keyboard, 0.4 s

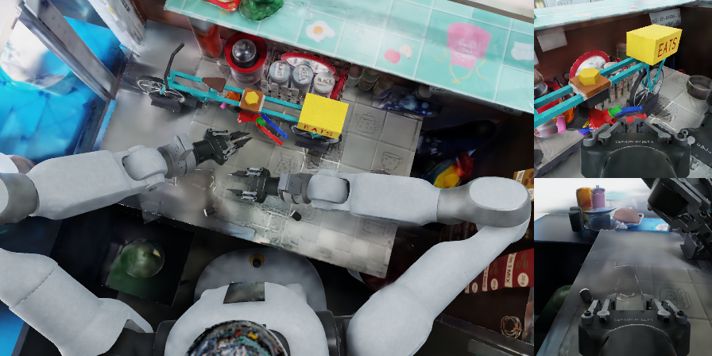R -98 1116 187, -83 53 17, 20 -1 98, 40. L -47 1026 292, 74 53 41, 48 0 -88, 13. Camera 1182, 0 98 18, 100 0 0

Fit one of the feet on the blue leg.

R> a17 f14 s35 k1 q15 j1 z2 L> f1
